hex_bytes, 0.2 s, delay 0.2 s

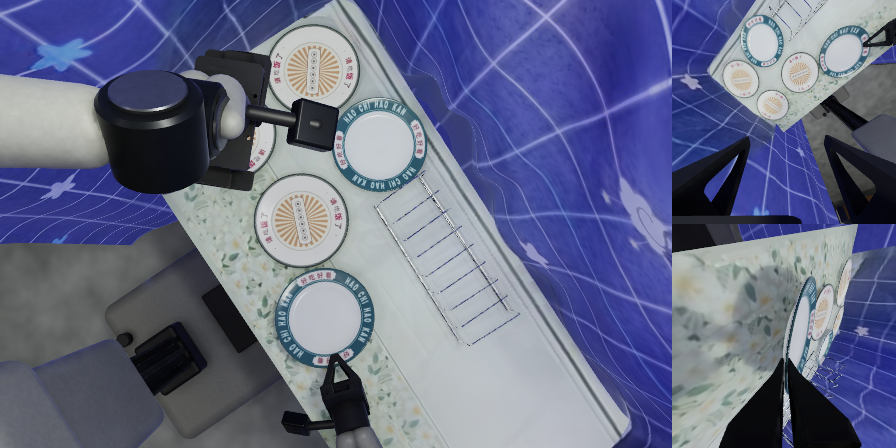R -1 932 -197, -22 66 72, -18 -75 64, 4. L -108 575 131, 1 100 1, -15 1 -99, 89. Camera 996, 0 100 5, 100 0 0

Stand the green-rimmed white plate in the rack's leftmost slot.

7D587E7C97FB80A81EFFF800800800800800800032
